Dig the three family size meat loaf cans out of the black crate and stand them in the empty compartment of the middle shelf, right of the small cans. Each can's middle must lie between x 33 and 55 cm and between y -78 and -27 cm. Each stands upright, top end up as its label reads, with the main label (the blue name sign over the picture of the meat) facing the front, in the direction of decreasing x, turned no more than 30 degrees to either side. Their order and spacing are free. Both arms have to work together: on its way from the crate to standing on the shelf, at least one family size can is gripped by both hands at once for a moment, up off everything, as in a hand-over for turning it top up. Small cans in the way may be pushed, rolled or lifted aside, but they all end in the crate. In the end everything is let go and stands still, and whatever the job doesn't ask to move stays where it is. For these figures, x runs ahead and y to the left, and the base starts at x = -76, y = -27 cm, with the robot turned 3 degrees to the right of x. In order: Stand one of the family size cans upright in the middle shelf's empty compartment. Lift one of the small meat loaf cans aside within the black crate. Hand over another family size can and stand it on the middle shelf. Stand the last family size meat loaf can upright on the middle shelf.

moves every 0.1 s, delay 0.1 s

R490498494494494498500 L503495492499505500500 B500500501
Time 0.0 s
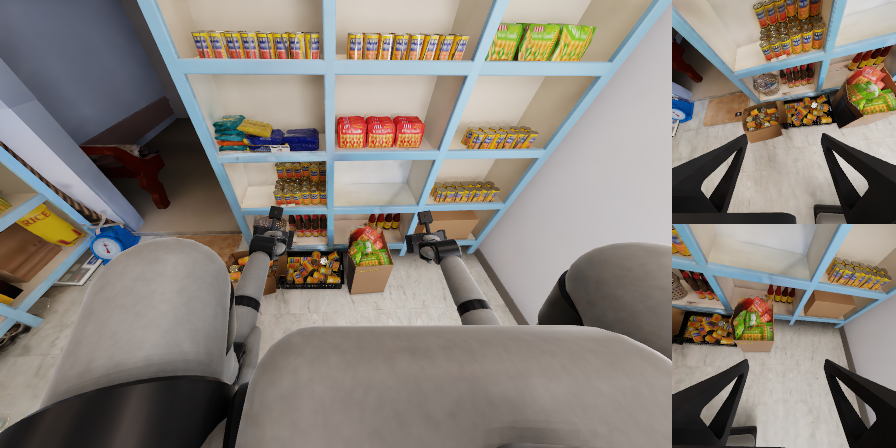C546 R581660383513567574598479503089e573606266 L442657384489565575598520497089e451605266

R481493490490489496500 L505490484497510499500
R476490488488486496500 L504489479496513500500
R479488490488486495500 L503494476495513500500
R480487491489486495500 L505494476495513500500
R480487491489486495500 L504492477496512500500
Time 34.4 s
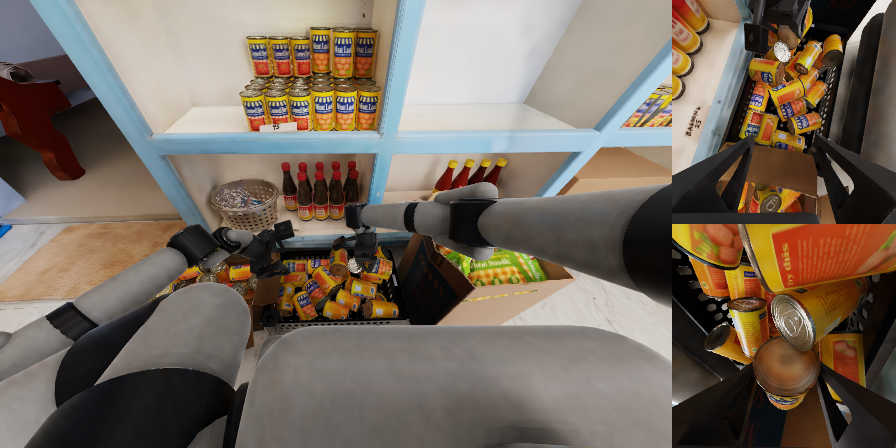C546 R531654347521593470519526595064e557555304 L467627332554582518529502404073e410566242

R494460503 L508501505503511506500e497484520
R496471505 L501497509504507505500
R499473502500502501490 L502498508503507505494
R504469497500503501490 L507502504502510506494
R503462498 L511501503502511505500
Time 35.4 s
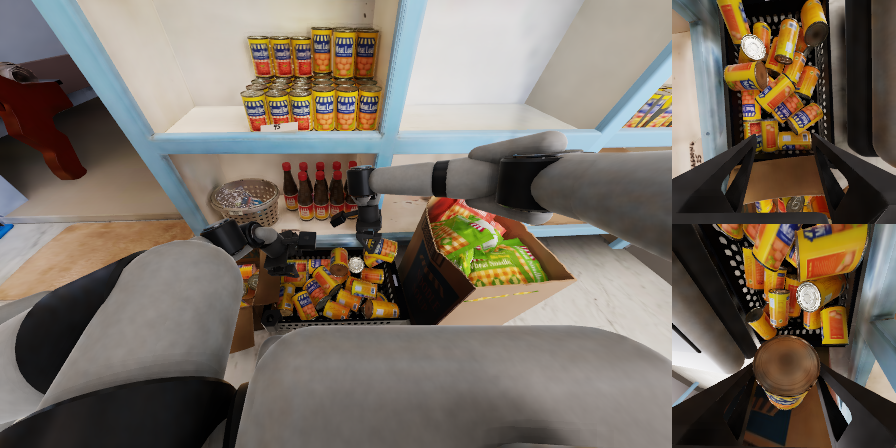C546 R529624346516594471520525595064e567537305 L476631333542591506497508400066e412563253

R504472498502503502490 L507499505502507503494
R503469493501503503490e513476494 L508504502500510506494
R503461495502503503490e514471492 L512503502501511506500e506502514
R505471502503502501490 L508499505502507503500e503497511
R504473499502503502490 L505498506502507504500
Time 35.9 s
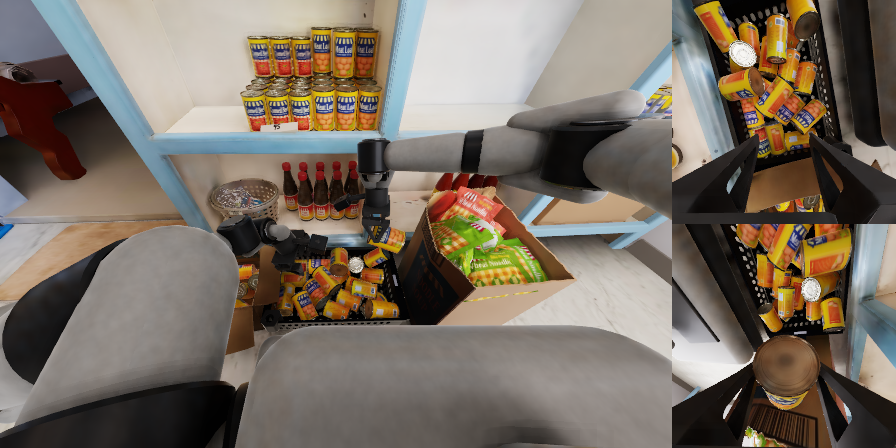C546 R530609345512596474521523595064e574526302 L480632333535593502481509402060e414565258

R503469494502503503490 L506501506502509506500
R502460495503503503490 L512503502501512506500
R503471499502503502490 L508502503501508504500
R503473497501503502490 L507501504502507504500
R503468492501503503490e508476487 L508502503502509505500e506499512
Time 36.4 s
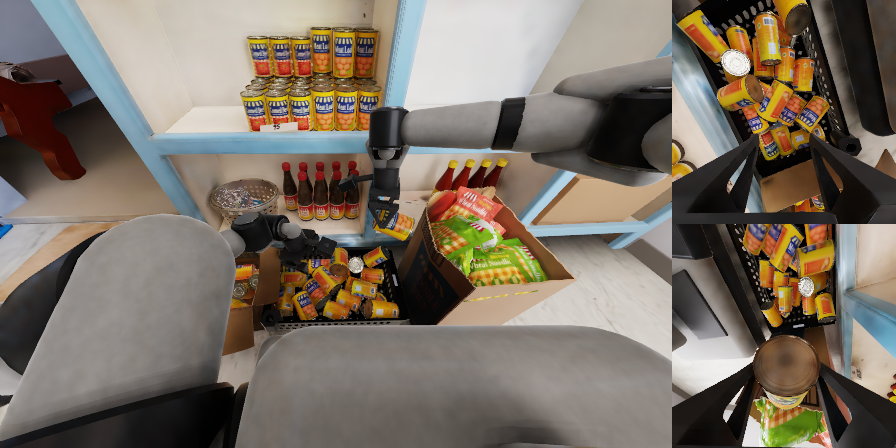C546 R532596343508597478523519595064e579517298 L483632335528596500466510406060e417566262

R502459493502503504490e509471484 L512503501501511506500e508499514
R503470501504502502490 L506500504501507505500
R506473500503502502490 L507500505502508504500
R508470496501502503490 L508503503501511506500
R511461498503503504490 L512504501501512507500
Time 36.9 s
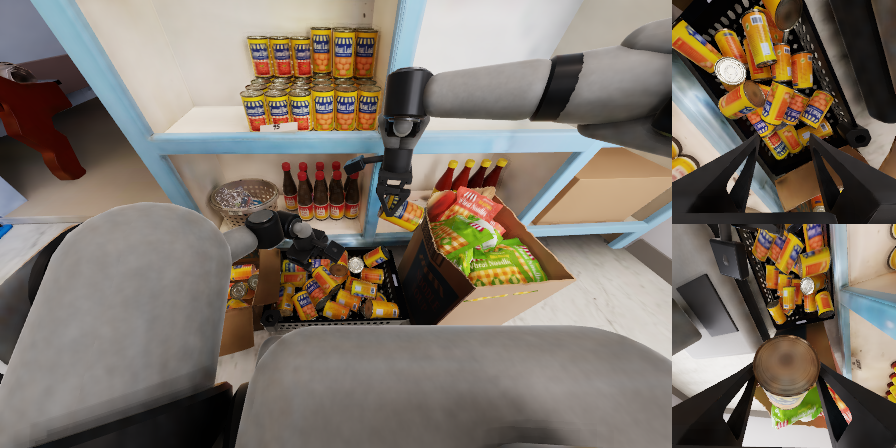C546 R534582341503598481526518595064e583509292 L487634335519598499451508413060e420566267

R506473501503502504490 L508501503501507504500
R510479502505504508490 L508502504502509505500e507496513
R517479503507507512490e529496476 L509506503502514509500e510494518
R529477510510510513490e534496470 L513504504502517509500
R534477514512510512490 L511502506503516509500
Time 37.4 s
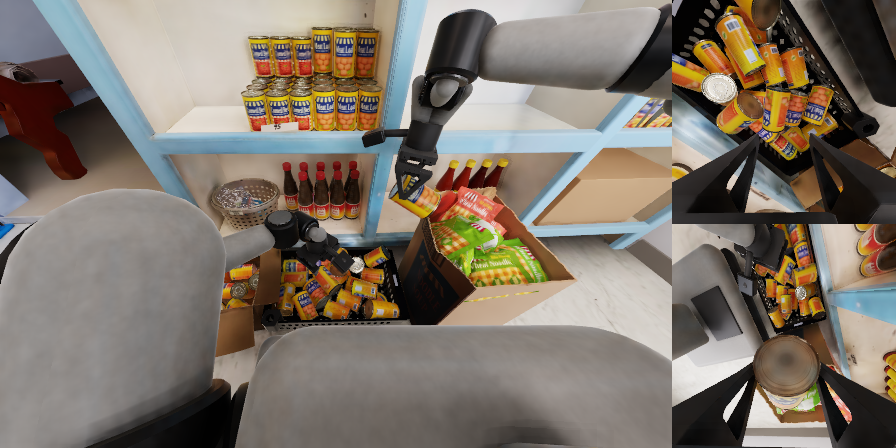C546 R540569342489599490531513594064e593504284 L492637335507600497434503425060e424567273

R522485509508506508490 L506502505502511506500
R519491506505505507490 L506516501500505503500e509500510
R516489507506505509490 L506530502e512506509
R521485509508506509490 L508534503
R528482512509507510490 L506519503
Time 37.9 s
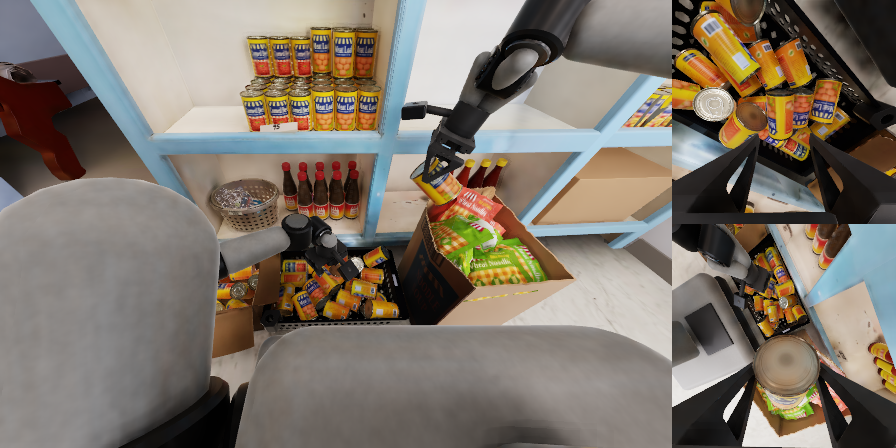C546 R551562347474596506541505591064e604504273 L495644336500600499425499434060e429568278

R529482511510508512490 L504506500
R522487508507507508490 L503501500
R523487508507506508490 L502500501
R522482511510506511490 L502500501e501495504
R523485509508506508490 Le501494505
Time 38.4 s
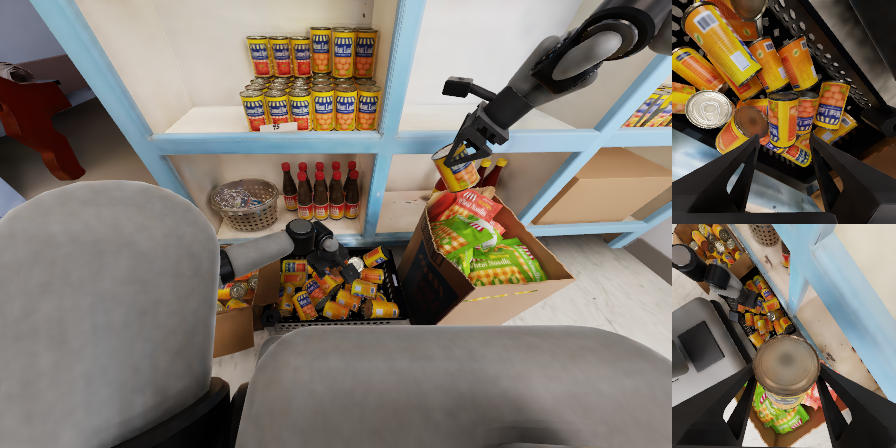C546 R562555352459588523550500587064e610504262 L496647336500600499425499433060e431570278

R526484510507507508490 L500500502
R525481513509507511490 L500500503
R523484510508507508490
R527483510508507508490
R526480512510507511490
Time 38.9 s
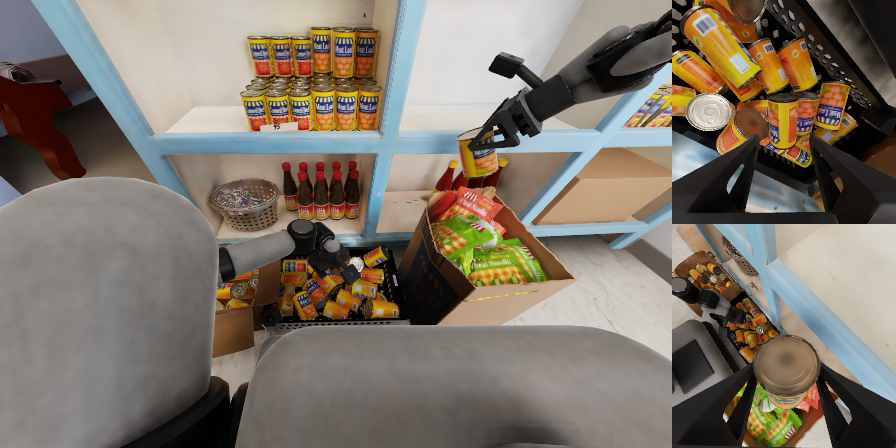C546 R574549357451578539560498580064e613503253 L497648336500600499425499434060e431569279

R524483510509507508490
R527483510508507508490
R525479512510507511490
R523484510508506508490
R525484509508507508490 Le500495503
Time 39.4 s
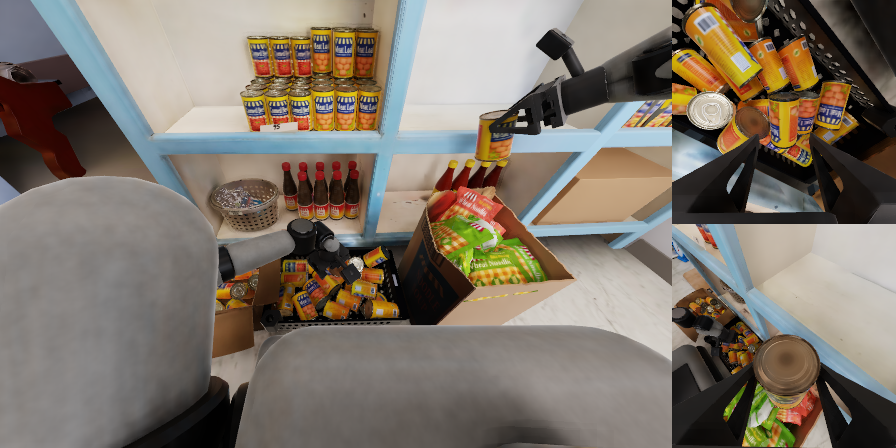C546 R585541363444562555569497573064e614503248 L497647337500600499425499434060e431568279

R526480512510507511490 Le500494503
R524484509508506508490 L499499502
R524486511508507508490
R522483517511508512490
R521485527509507509490
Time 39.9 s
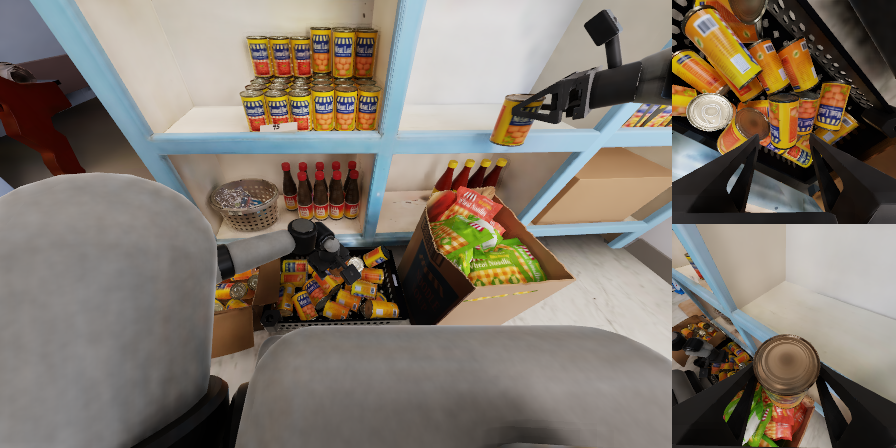C546 R596534368443544569577499564064e615504247 L497648336500600499425499434060e431567280

R516491532504503505490
R504491532503500503490
R494495532502498502490
R493500534
R493500534
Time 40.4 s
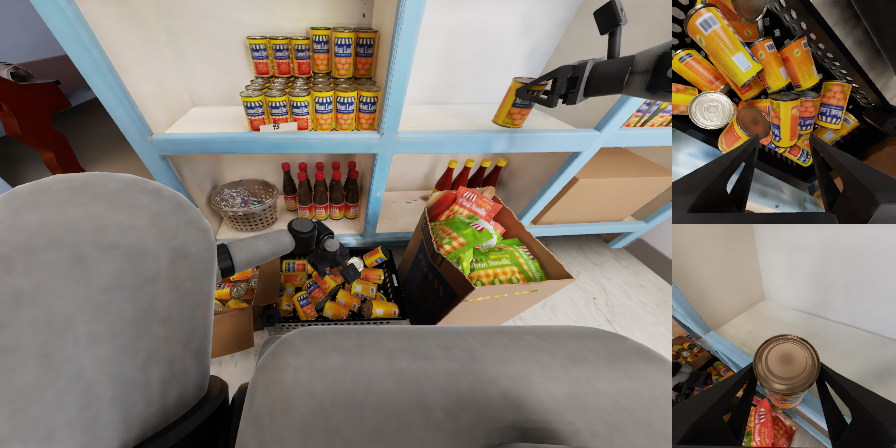C546 R603531384445536576581500559064e615509258 L497647337500600499425499434060e431567280

R491499524e498517526
R492502519e499516520
R495506516
R495509514
R495506511
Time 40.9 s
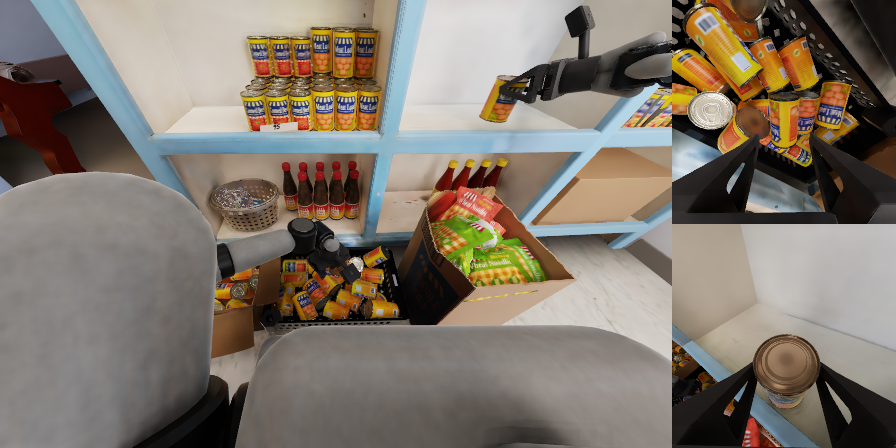C546 R602534395445536575581500559064e613516270 L497647337500600499425499434060e431567280

R496499509
R497497508
R497498507
R496498507
R497498507
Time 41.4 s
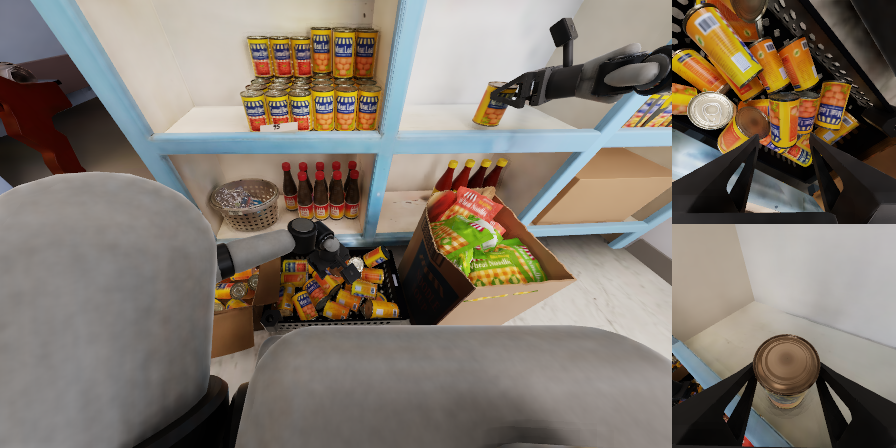C546 R601537399445536575581500559064e612519274 L497647337500600499425499434060e431567280

R497498506
R497497503
R497495501 Le500496502
R498494500 Le500496502
R499494500
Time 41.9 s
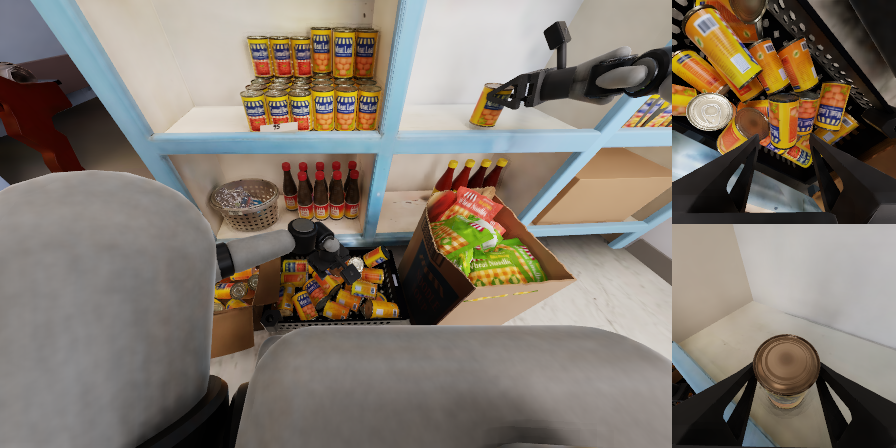C546 R601538401445536575580500559064e611520277 L497648336500600499425499434060e431566281

R498494500
R498494500
R498496500
R499498500
R499498500
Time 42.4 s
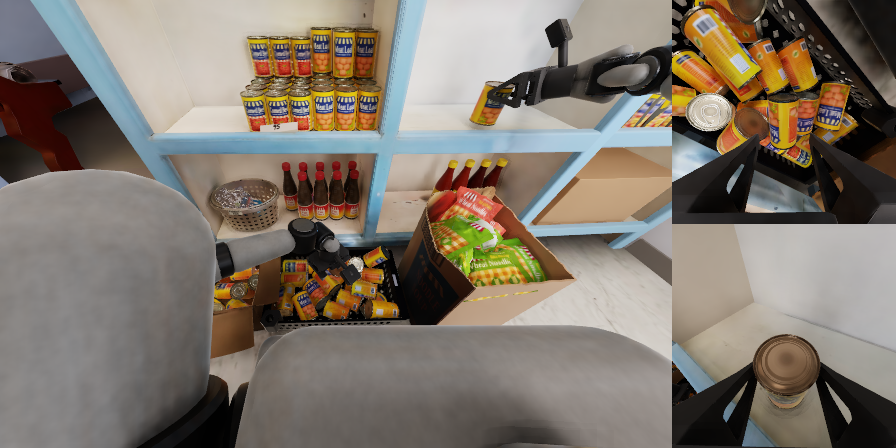C546 R600537401444535575580500560064e611520277 L497648336500600499425499434060e431566281

hold
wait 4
R500502500 L504507498503501507500
R500504500 L508514496506501514500
R501506499 L513518493505502516500
R501508499 L511519495505502514500
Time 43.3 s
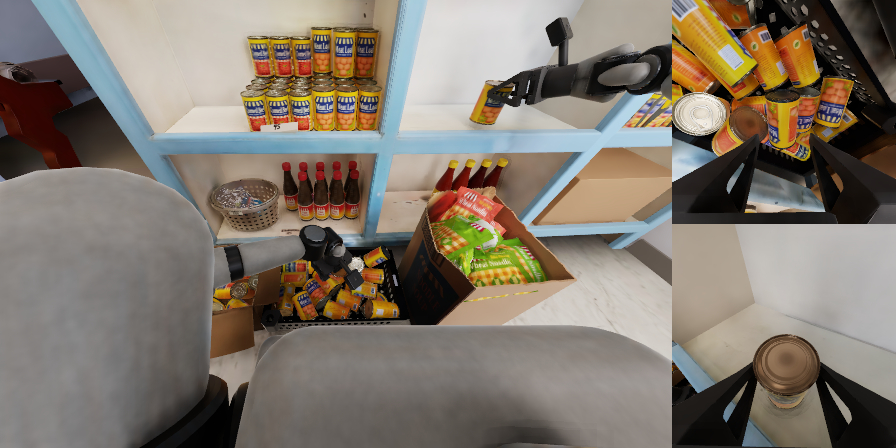C546 R600536401444535575580500560064e611520277 L498651336487599505425493434060e434568283

R500510500 L504520498503501508500
R500508500 L501520498e510504505
R501507500 L499517498e506500504
R500507500 L498513500
R500508500 L502509502
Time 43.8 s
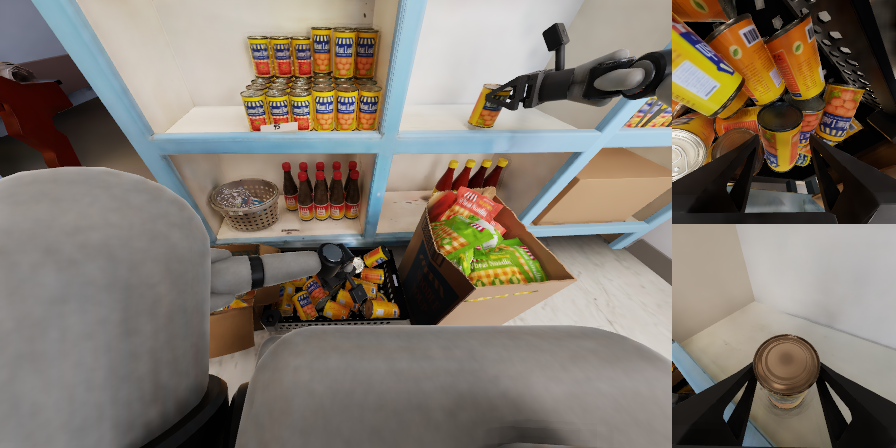C546 R600538401443535574580501560064e611521277 L498661335476597507426487435060e441571285

R501508500 L501509501
R501506500 L501507499
R501505500 L501507499
R501505500 L501507500
R501506499 L500508500
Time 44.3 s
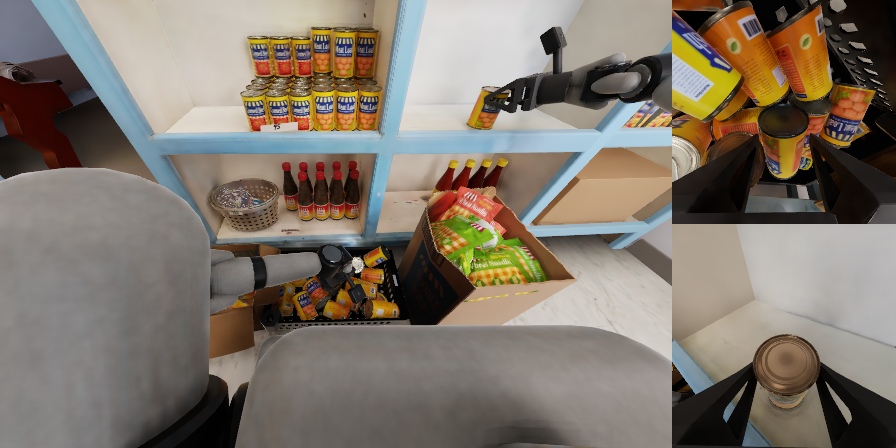C546 R600540401443535574579501561064e611521277 L497664336477597508426488434060e442572285

R501507499 L501508499
R502506500500501500521 L502506499500501500460
R502504500500501500521 L502503499500501500460
R502504500500501500519 L502501499500501500460
R502505500 L502501499500501500460
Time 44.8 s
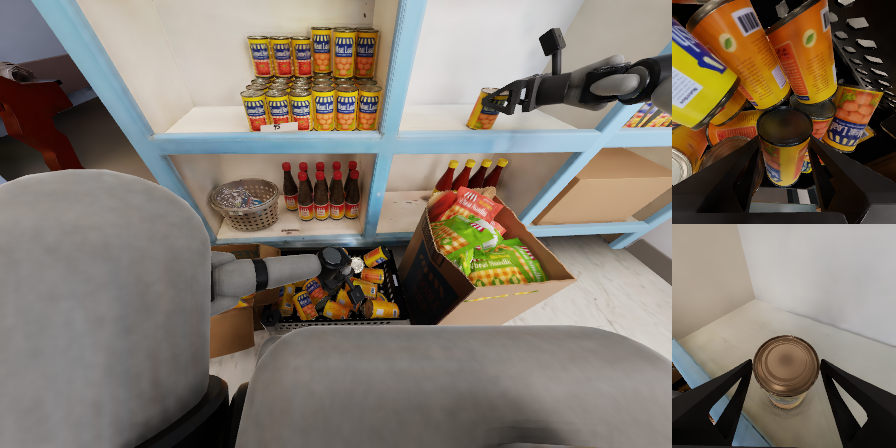C546 R600540401443535574579500561081e611521277 L497666336477597508426488434054e443573285

R502506500 L502501499500501500460
R501507500 L502501499
R500504500 L501501499
R500503500 L501501499
R500503500 L501501499
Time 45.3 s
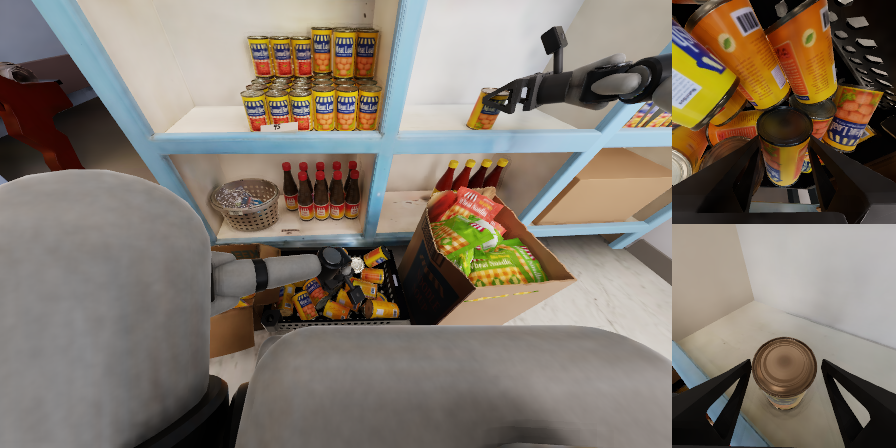C546 R600540401444535575580500560083e611521276 L497666336477597508425488434054e443573285

R500503500 L501501499
R501503500 L501501499
R500502500
L501501499
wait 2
R505495493 L502486498
R510488486 L504472498
R515483482 L504462500
R512488487 L499471504
R507488485 L497471504
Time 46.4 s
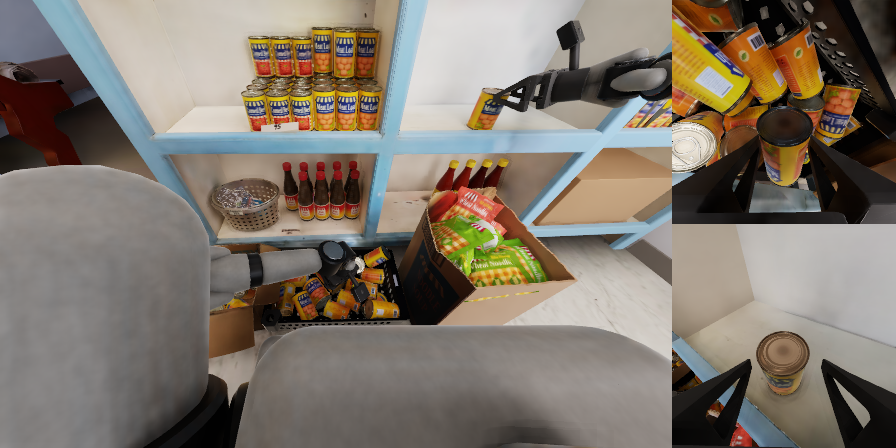C546 R605536397445535576581500559083e613519272 L500656335478597508424488436054e440569286

R505489481 L497468500e492475507
R509486478 L500461501e493469509
R509488485 L499469506
R506489479 L493480508502494499490
R504490470 L487485508503488498490
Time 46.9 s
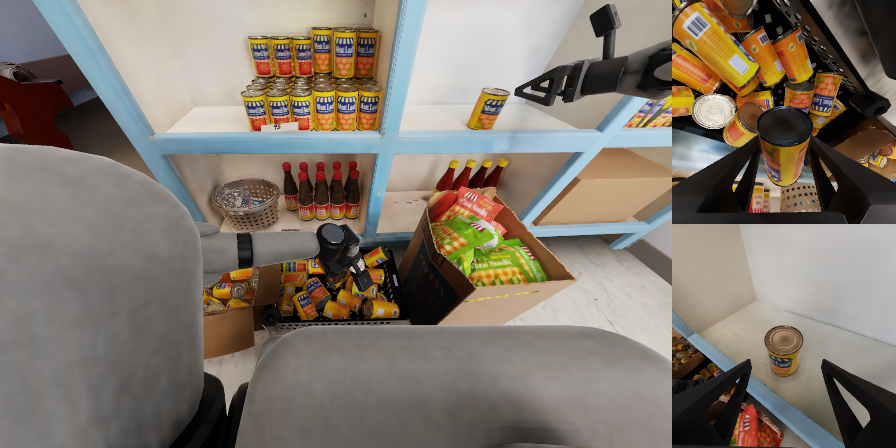C546 R609532389445535576581500559083e615514264 L500642335478597509425489435054e437560288

R507492474 L488488507503490499490e494486500
R511488473501500499506 L488493507504489498490e495487500
R505489468501499500506 L486495512506486496490
R505492473 L487497510505488497490
R505493487 L486499510505487497490
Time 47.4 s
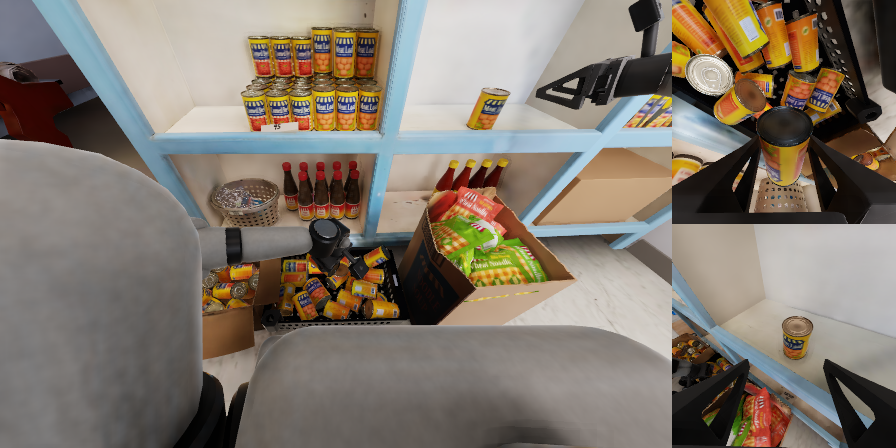C546 R611529375444535575581500559088e616508252 L494638339480597511440497420054e434557287

R498495497 L485500512506484496490
R494499500 L482500514507482495490
R495500500 L480501513507481495490
R495500500 L481501513507481495490
R495500500 L481501513507482495490
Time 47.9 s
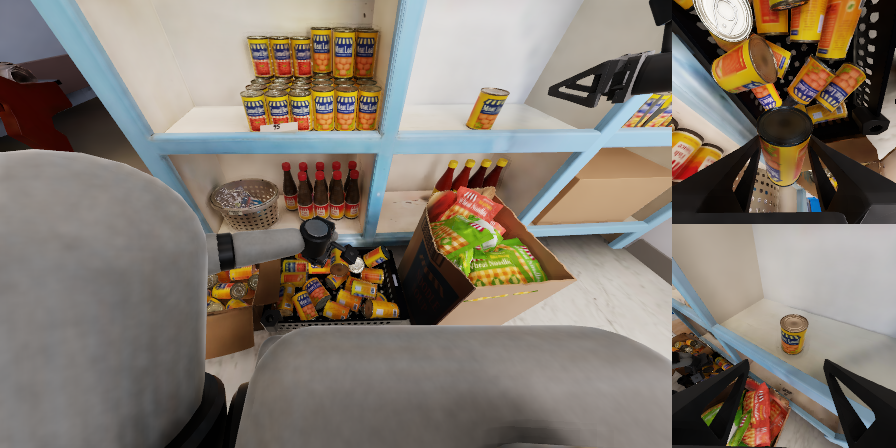C546 R613527373446535576581499558088e616506249 L486638346483597517467511406054e432559284

R496500500 L481501512507482496490
R497499500 L481502512507481496490
R499499500 L484504511507481495490
L486507510507482495490
L491521506504489497490
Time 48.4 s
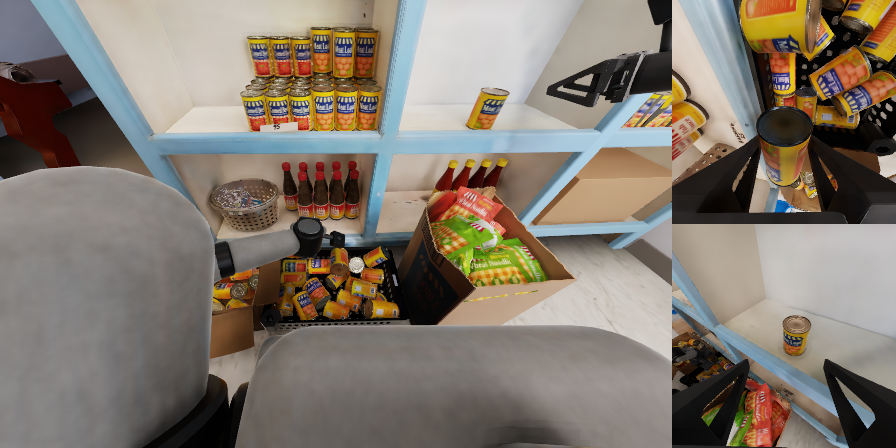C546 R612527373444535575580500560088e616506249 L476639353484596525500525403054e431565281

L495533504501496498490
L496530501
L499526500e508511499
L502525503
L502522503
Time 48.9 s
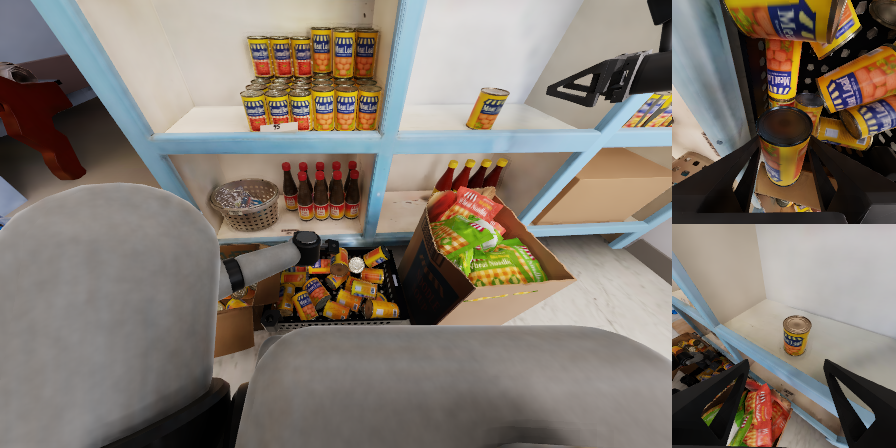C546 R612527373444535575580500560088e616506249 L473653354485596525508526404054e434574278

L502518501
L501514501
L500511503
L500509505
L500509504
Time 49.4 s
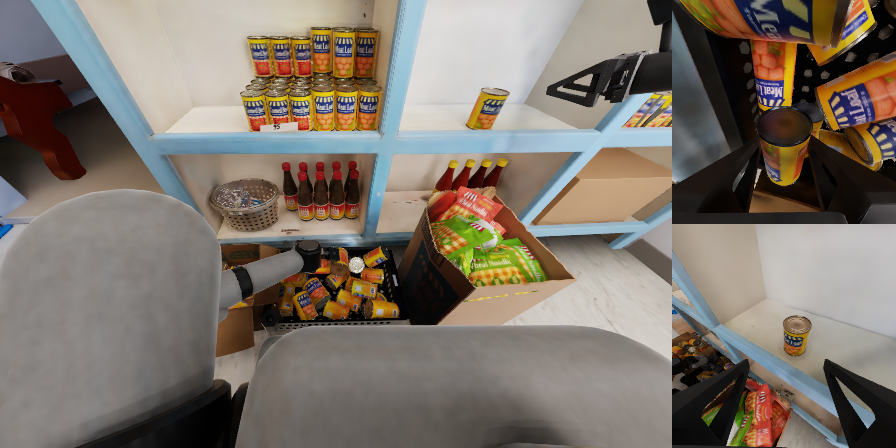C546 R612527373444535575580500560088e616506249 L474662353485596524508525404054e437579278

L500505503501499500514
L500500503501499500513
L500499502501500500511
L499499502
L498499502
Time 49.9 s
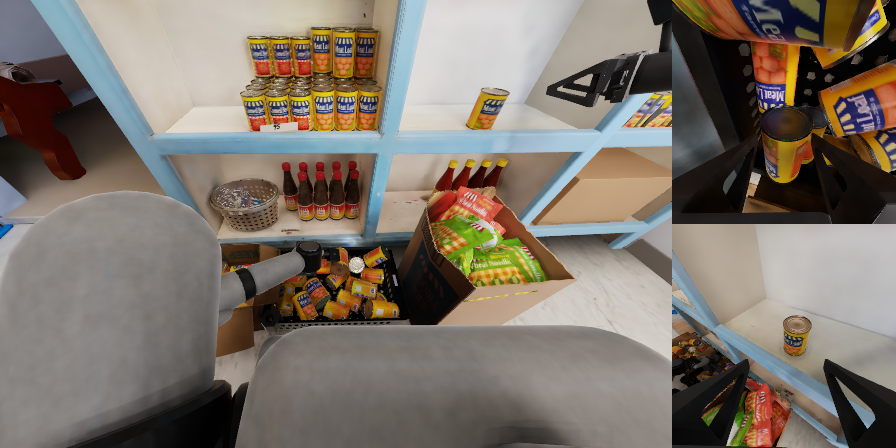C546 R612527373444535575580500560088e616506249 L474664354485596525508526404065e438580278

L498499501
hold
L501485499
L502471497
L502469497
L499469497
L500468493
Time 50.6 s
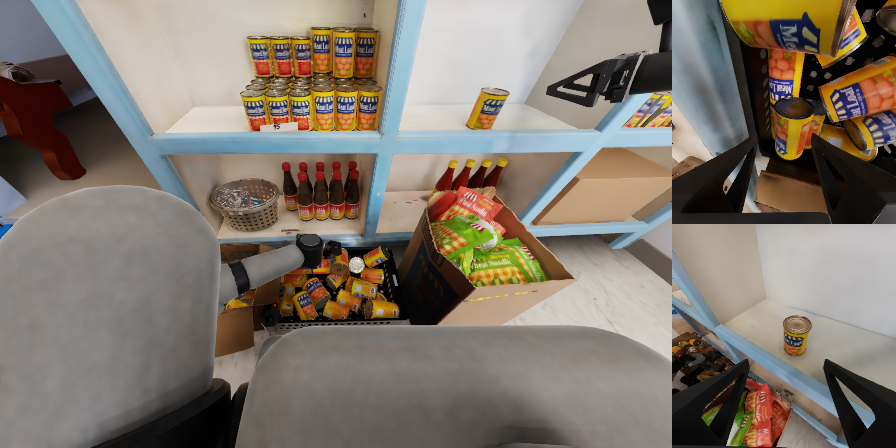C546 R612527373444535575580500560088e616506249 L475653354485595527508528404065e435575278

L501471494
L504484493495506501500
L508498487490513502500
L511502485489517502500
L510500488490517502500
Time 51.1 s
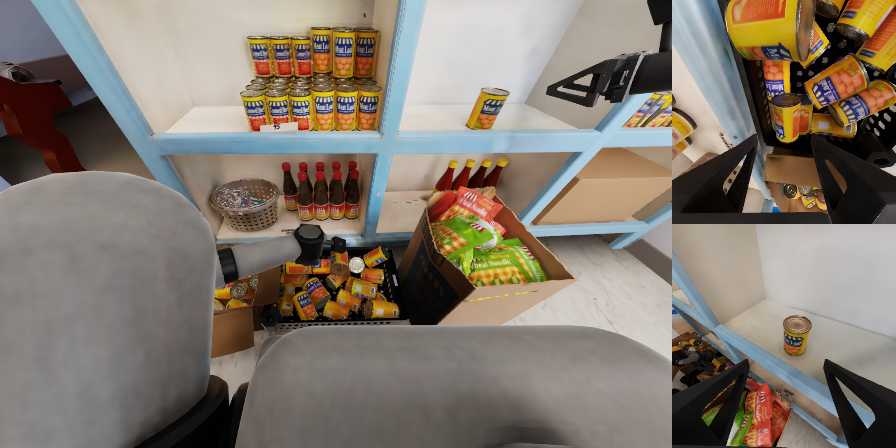C546 R612527373444535575580500560088e616506249 L479644350487597521495521402065e432567281

L508500488489516502500
L509501487489516502500
L509501487489516502500
L509501487489516502500
L509500488489516502500
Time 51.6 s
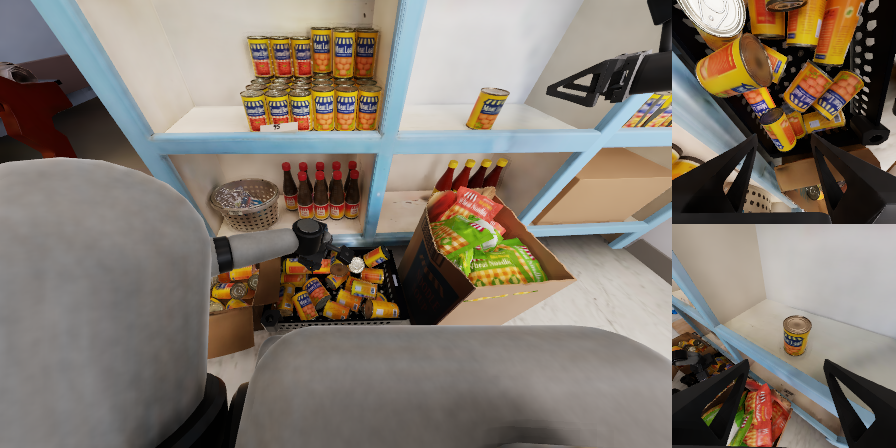C546 R612527373444535575580500560088e616506249 L485644344489599508465503406065e431561283

L512500487489516502500
L513500487489517502500
L513500487489517502500
L511501488490516502500
L510503488490516502500e511491512
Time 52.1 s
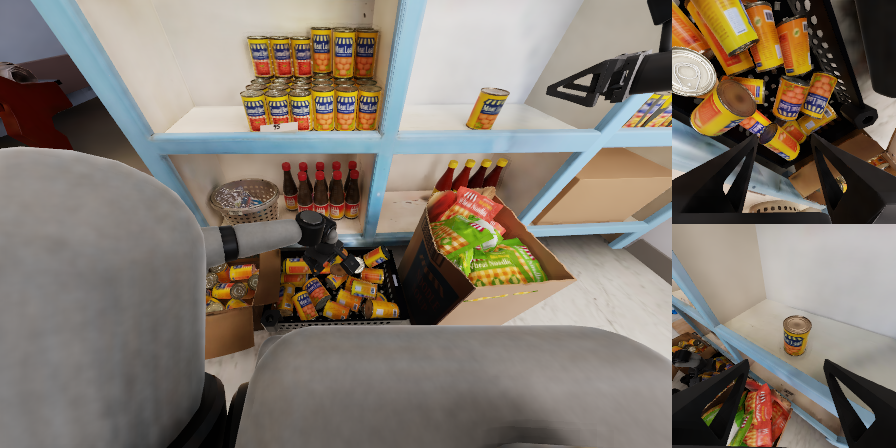C546 R612527373444535575580500560088e616506249 L491644338486599494439487422065e434558287

L508509486490515502500e513493512
L508512490492514501500
L504518493495508500500
L499520493497502501500
L496520494
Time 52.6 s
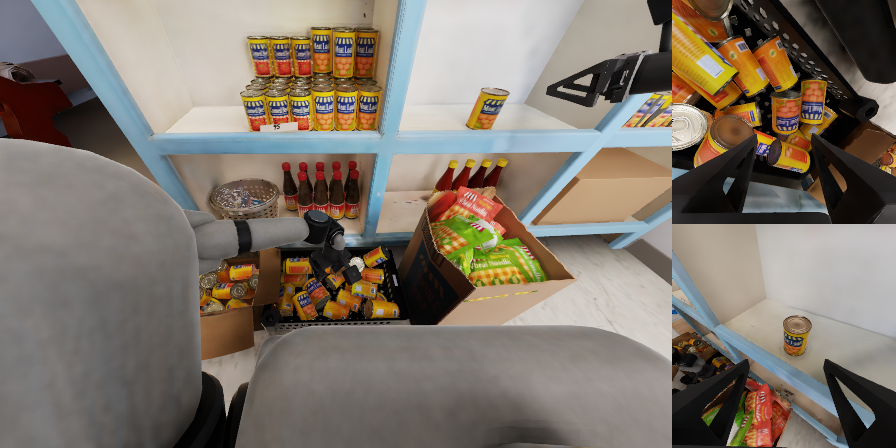C546 R612527373444535575580500560088e616506249 L494649334482597485424476439065e439558290

L498517495e505502502
L500513495e504500503
L500509496
L500507501
L499508500
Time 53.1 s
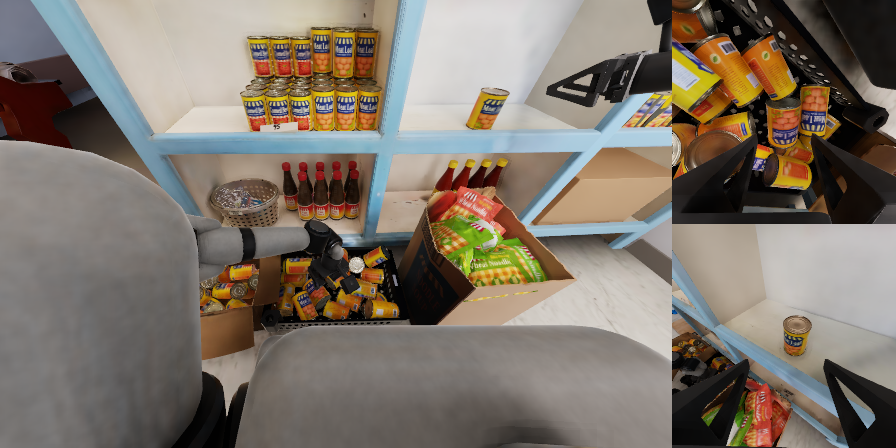C546 R612527373444535575580500560088e616506249 L493656331481597484424475440065e440560291

L499508499
L500509497
L500507498
L500504498
L501502499
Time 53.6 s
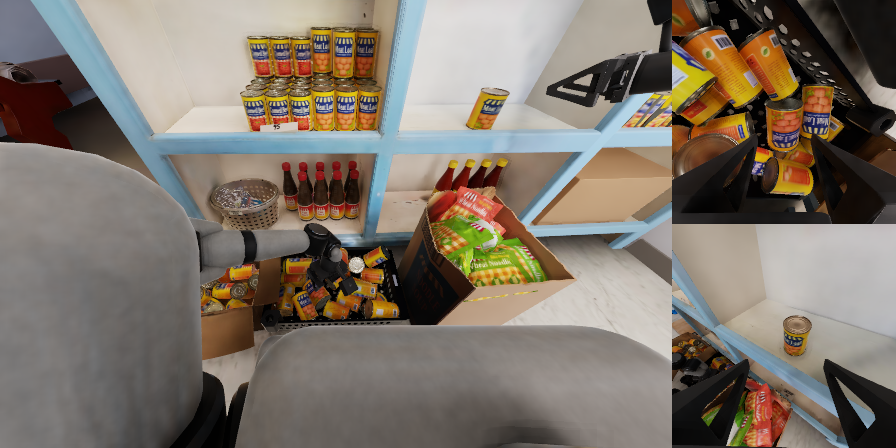C546 R612527373444535575580500560088e616506249 L492659331481597484424475439065e441561291

L501502499
L501502499
L501502499
L500502499
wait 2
L501503499499501501500
L501506498499501503500
L502506497498501503500
L502506496497501503500
L500507496497501504500
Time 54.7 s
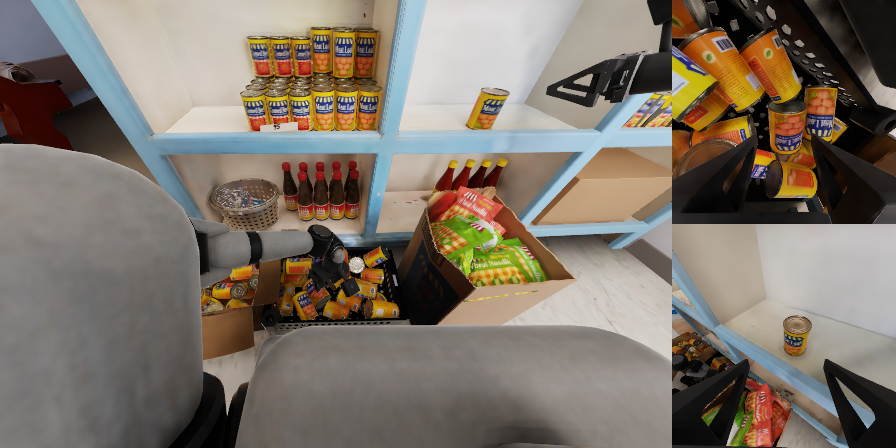C546 R612527373444535575580500560088e616506249 L493661331479596483424473441065e443562291

L501507496498501504500
L501506496498501503500
L500507495497501503500e510500505
L498507497497500503500e510498506
L501505498
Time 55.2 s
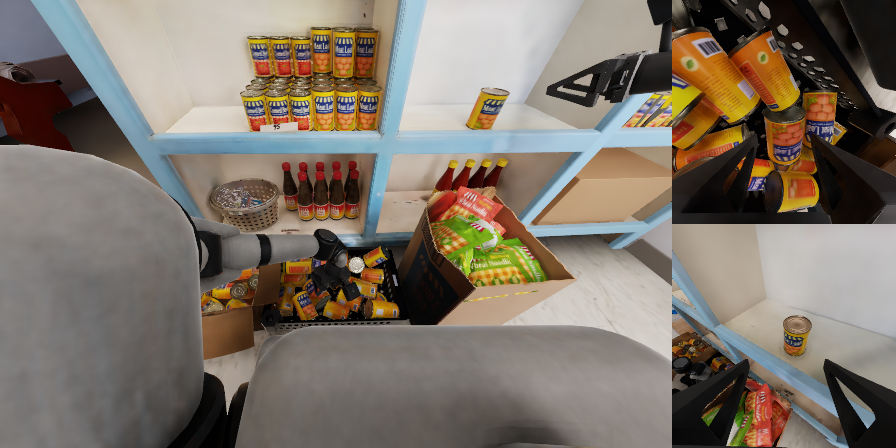C546 R612527373444535575580500560088e616506249 L493665329473594479425466443065e447564293

L502503502500500501500
L500504500
L499506499
L499507499
L499507498
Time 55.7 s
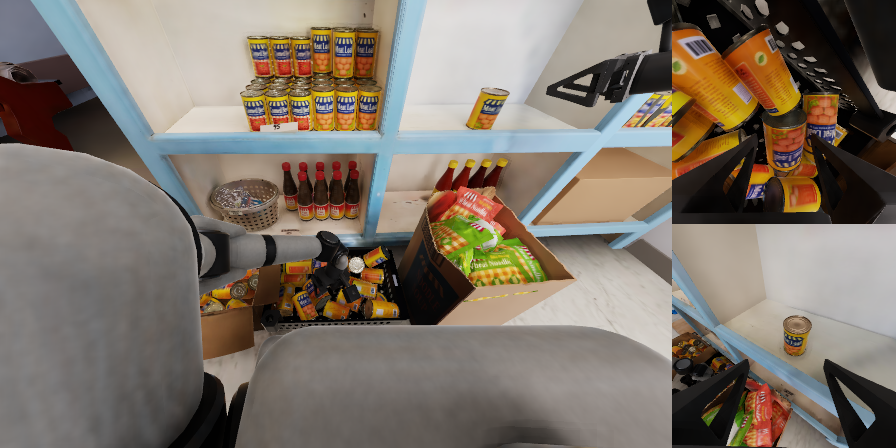C546 R612527373444535575580500560088e616506249 L492667329471593478426464443065e449565293

L499506498
L499507498
L499507498e504499502
L499507498e504499502
L499506498
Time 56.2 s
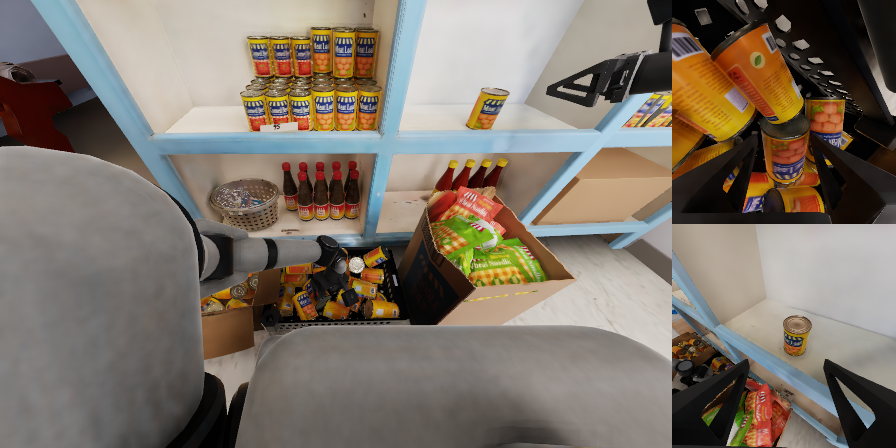C546 R612527373444535575580500560088e616506249 L492671327471593478426464444065e450566293

L499504501
L499505500
L499506499
L499507498
L499507499
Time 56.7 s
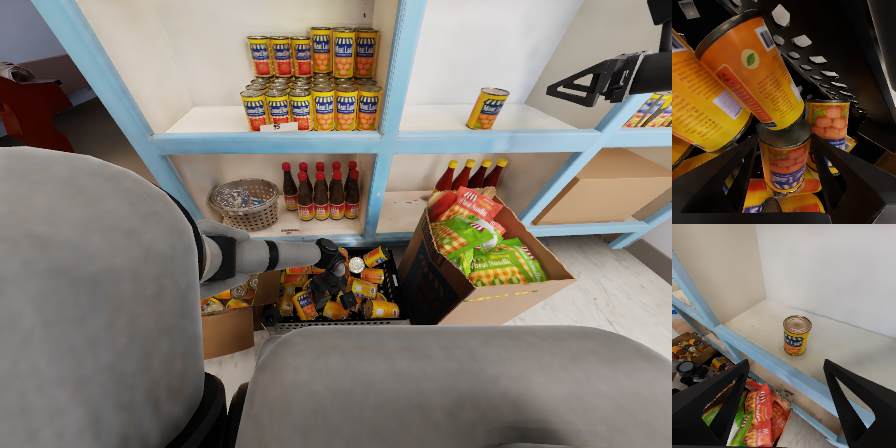C546 R612527373444535575580500560088e616506249 L491673327471593478426464444065e451567293

L499507499
L500504500
L500505498
L500507497
L500506497500500499460
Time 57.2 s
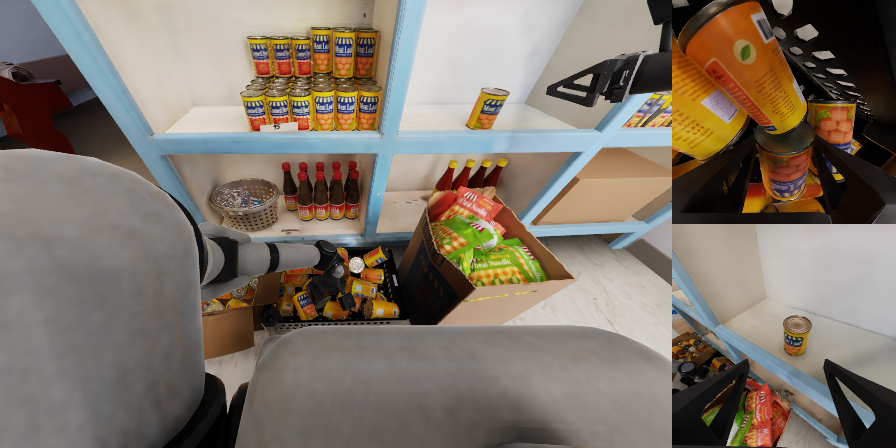C546 R612527373444535575580500560088e616506249 L490676327471593479426464443064e452568293

L500504497499500500460
L501504496499500500460
L500504496500500500460
L500500500500500500460
hold
